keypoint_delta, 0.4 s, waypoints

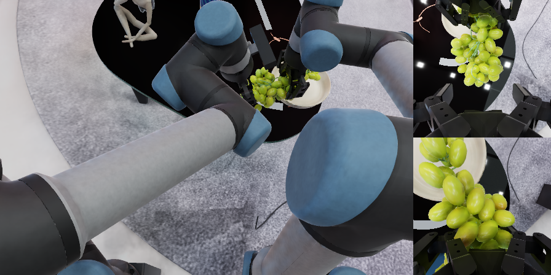R 239 734 500, -5 99 -14, 25 -12 -96, 44. L 110 657 460, 29 93 22, 30 13 -95, 85. Camera 882, 2 90 43, 100 -2 0

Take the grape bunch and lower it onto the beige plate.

R610541569499493497478510572 L500500500501501496498499504
